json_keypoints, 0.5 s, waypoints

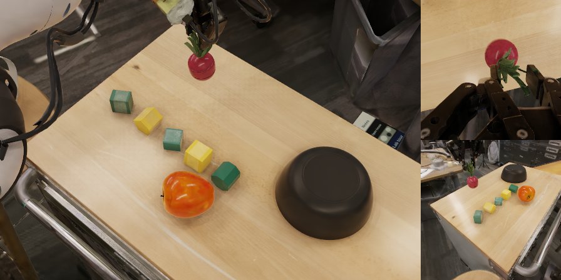R 694 120 160, 2 0 -100, 28 96 0, 37. Camera 193 -304 793, 44 35 -83, 62 -78 0
{"arm": {"points": [691.7, 120.6, 280.2, 685.6, 92.6, 160.2, 701.6, 147.5, 160.2]}}

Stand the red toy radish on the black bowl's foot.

{"arm": {"points": [660.7, -101.0, 312.7, 657.6, -111.2, 192.7, 662.8, -91.5, 192.7]}}
